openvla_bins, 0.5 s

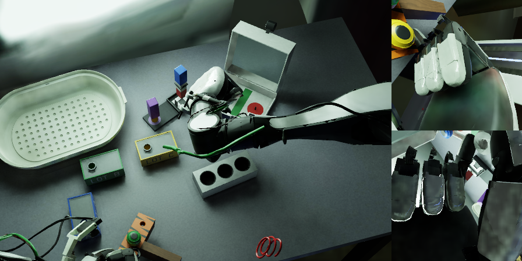R 71 -25 1065, 0 49 87, 13 86 -49, 22, tips 42 97 68, 45 49 72, 24 75 5, 38 73 -10, 51 70 -25. L -138 251 938, 8 17 98, 92 36 -14, 37, tips 34 -100 76, 37 -37 79, 22 -73 12, 37 -72 -1, 51 -71 -14. Camera 1008, 0 -50 -87

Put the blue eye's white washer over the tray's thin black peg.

155 107 151 129 142 151 11 128 128 128 128 128 128 128 128 128 128 128 128 128 128 128 128 128 128 128 128 128 50 128 128 128 128 128 128 128 128 128 128 128 128 128 128 128
